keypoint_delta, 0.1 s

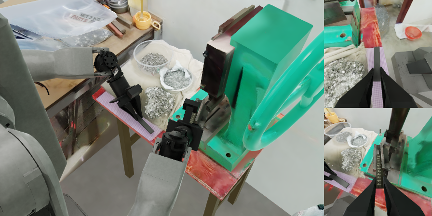R 95 901 607, 28 63 73, 93 0 -36, 18. L -69 972 699, 49 65 -57, -75 -1 -66, 17. Camera 1004, 1 80 60, 100 -1 0

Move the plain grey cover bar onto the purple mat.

R501501498513502492481501505 L494495508509499507485498484
